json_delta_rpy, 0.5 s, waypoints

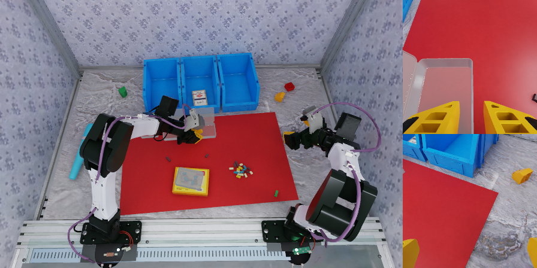R 327 -343 135, 71 45 -54, 52 -85 -2, 93. L 359 5 41, 6 -80 -59, -100 -8 0, 21. Camera -169 -5 950, 50 0 -86, -1 -100 -1

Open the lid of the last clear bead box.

{"right": {"position": {"x": -20.7, "y": 34.4, "z": -7.1}, "rotation": {"roll": 0.9, "pitch": -0.5, "yaw": 4.6}}, "left": {"position": {"x": -5.7, "y": 10.5, "z": 31.9}, "rotation": {"roll": 2.0, "pitch": 0.7, "yaw": -0.1}, "grip": 0.24}}
